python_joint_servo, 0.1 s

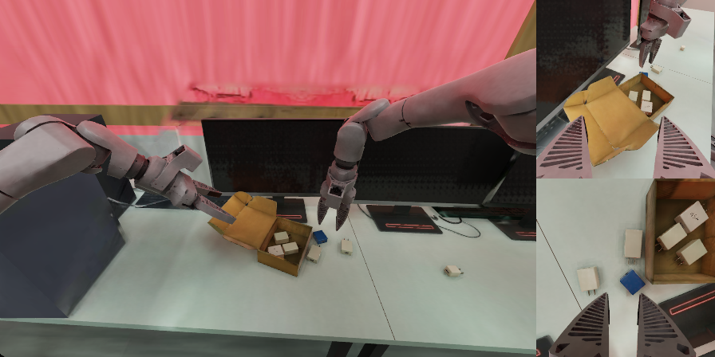R joints 58 -19 -144 -59 16 38 50, 601 -175 74, 5 2 -100, 41 91 3, 50. L joints 24 68 15 -118 -41 56 -52, 535 163 196, 34 -62 -71, -88 -48 0, 119. Base. Camera 49 24 607, 84 2 -54, 3 -100 1
right.servo_j([1.012, -0.338, -2.510, -1.030, 0.288, 0.663, 0.880])
right.gripper.move(0.050)
left.servo_j([0.424, 1.181, 0.257, -2.058, -0.715, 0.980, -0.908])
left.gripper.move(0.119)
base.move(0.000, 0.000, 0.000)

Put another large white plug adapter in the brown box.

right.servo_j([1.020, -0.413, -2.524, -1.058, 0.153, 0.808, 0.822])
right.gripper.move(0.052)
